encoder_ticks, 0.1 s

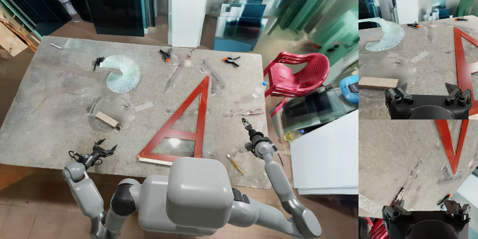R joints 78 -21 -125 116 -51 8 -37, 499 -409 225, 74 5 -67, 48 65 59, 89. L joints 96 -68 -89 -114 -6 30 72, 296 452 225, 76 -31 -58, -37 -93 2, 89. Camera 21 17 1404, 37 1 -93, 8 -100 2
2940,1814,629,3368,1469,2144,1628,89,3141,1276,1036,749,1977,2389,2871,89

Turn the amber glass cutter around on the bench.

2935,1969,510,3362,1336,2236,1736,89,3141,1276,1036,749,1977,2389,2871,89
